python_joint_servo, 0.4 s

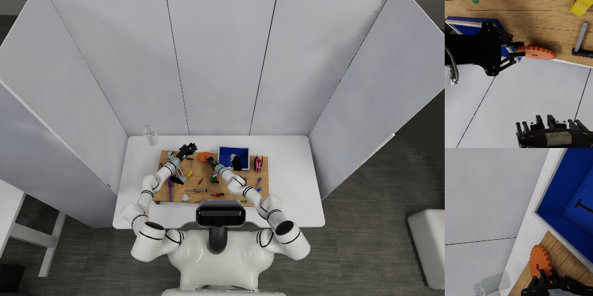R joints 49 128 -113 -38 -168 -15 291, 520 62 128, 67 46 -59, -49 -34 -81, 14. L joints -30 -103 112 42 15 30 -259, 564 152 229, 81 -53 -24, 38 80 -47, 15. Camera -162 13 1510, 48 -2 -87, -1 -100 2
right.servo_j([0.855, 2.232, -1.980, -0.671, -2.931, -0.256, 5.071])
right.gripper.move(0.014)
left.servo_j([-0.529, -1.796, 1.951, 0.734, 0.265, 0.516, -4.525])
left.gripper.move(0.015)

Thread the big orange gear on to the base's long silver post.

right.servo_j([0.899, 2.220, -1.975, -0.675, -2.906, -0.286, 5.078])
right.gripper.move(0.013)
left.gripper.move(0.014)
